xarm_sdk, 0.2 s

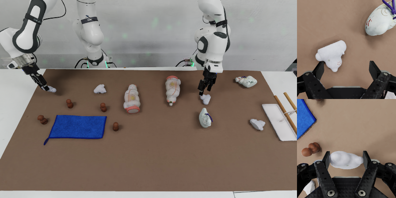R 372 -644 86, 33 29 -90, -53 -73 -42, 66. L 400 326 78, 36 -4 -93, 60 -76 26, 87. Camera 1036 -40 875, -59 2 -80, 1 100 2
right.set_servo_cartesian([371.6, -644.0, 86.2, -154.8, -5.1, -38.1])
right.set_gripper_position(638)
left.set_servo_cartesian([400.1, 325.6, 77.6, 164.1, -14.1, 42.4])
left.set_gripper_position(841)

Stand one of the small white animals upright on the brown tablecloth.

right.set_servo_cartesian([403.2, -663.5, 78.2, -150.8, -16.1, -35.4])
right.set_gripper_position(253)
left.set_servo_cartesian([370.4, 333.5, 78.9, 173.0, -25.5, 34.3])
left.set_gripper_position(835)
